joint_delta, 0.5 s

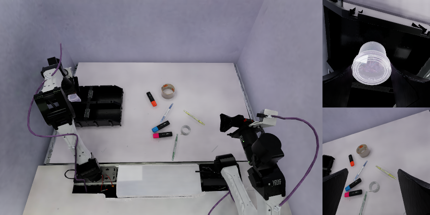R joints 9 12 54 -49 6 22, 140 -288 331, 99 4 -10, 0 -93 -36, 82. L joints 22 125 106 -55 2 7, 424 480 76, 27 8 -96, 26 -97 -1, 57. Camera -179 10 955, 51 -3 -86, -3 -100 2

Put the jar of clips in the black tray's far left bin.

L496504445581513506459
